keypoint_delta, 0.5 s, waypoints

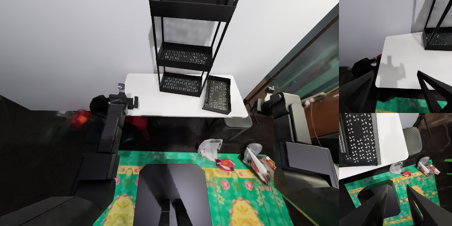R 490 522 307, 7 97 25, 96 0 -28, 42. L -251 509 396, -10 52 85, 99 16 2, 99. Base. Camera 685, 0 87 50, 100 0 0

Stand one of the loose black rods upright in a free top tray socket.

R500500500505500498496500501 L500500500 B524506502
